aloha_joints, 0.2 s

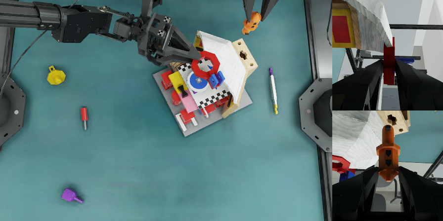R joints -41 6 -10 22 111 49, 145 -174 274, -50 -2 -87, 6 -100 -1, 22. L joints 26 15 25 -121 57 50, 82 -56 217, -35 -94 -2, 0 -3 100, 12. Camera -158 14 784, 21 -3 -98, 0 -100 3
[0.458, 0.265, 0.436, -2.106, 0.989, 0.867, 0.17, -0.709, 0.104, -0.172, 0.383, 1.946, 0.862, 0.30]

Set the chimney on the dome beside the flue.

[0.458, 0.265, 0.436, -2.106, 0.989, 0.867, 0.00, -0.646, 0.141, -0.196, 0.336, 2.008, 0.759, 0.00]
